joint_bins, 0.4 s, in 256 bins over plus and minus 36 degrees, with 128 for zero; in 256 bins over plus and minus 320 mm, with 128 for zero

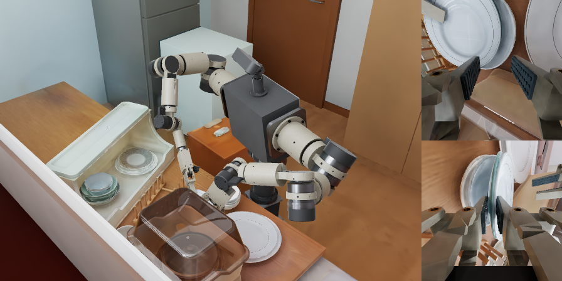R joints 22 101 120 75 -105 -20 -49, 412 37 92, 13 76 -63, 11 62 78, 10. L joints -46 62 35 -107 64 -42 -90, 427 184 120, 19 -39 -90, -38 82 -43, 40. Base. Head -8 56. Camera 998 1241 1271, -40 -72 -56, -87 49 0

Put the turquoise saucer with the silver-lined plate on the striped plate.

159 114 137 161 143 138 122 0 128 128 128 128 128 128 128 132 128 128 128 128 128
